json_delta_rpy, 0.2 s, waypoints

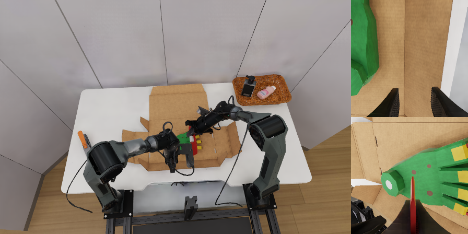R 276 -40 108, -14 66 -74, 0 -75 -66, 2. L 162 51 98, -1 1 -100, -100 -7 1, 33. Camera -147 23 1051, 48 0 -88, -4 -100 -2

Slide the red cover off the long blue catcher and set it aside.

{"right": {"position": {"x": 10.6, "y": -1.7, "z": -4.6}, "rotation": {"roll": -0.1, "pitch": -1.8, "yaw": -0.5}, "grip": 0.00}, "left": {"position": {"x": 2.9, "y": -5.4, "z": 20.9}, "rotation": {"roll": -2.9, "pitch": 3.1, "yaw": 6.4}, "grip": 0.34}}
